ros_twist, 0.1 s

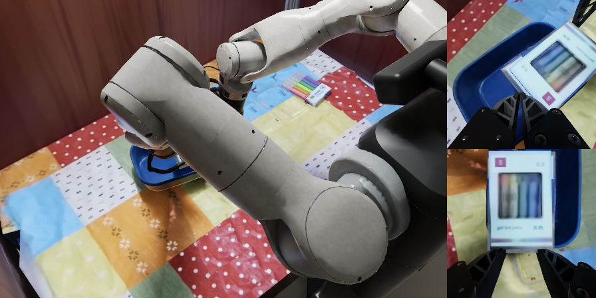R 460 21 91, 4 22 -97, 98 -21 -1, 44. L 486 169 97, 26 -30 -92, -78 -62 -1, 0. Camera -119 460 933, 50 -38 -78, -60 -80 0

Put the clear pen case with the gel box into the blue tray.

right_twist: {linear: {x: 0.041, y: 0.040, z: -0.002}, angular: {x: 0.00, y: 0.00, z: 0.00}}
right_gripper: {position: 0.044}
left_twist: {linear: {x: 0.045, y: 0.042, z: 0.000}, angular: {x: 0.00, y: 0.00, z: 0.00}}
left_gripper: {position: 0.000}
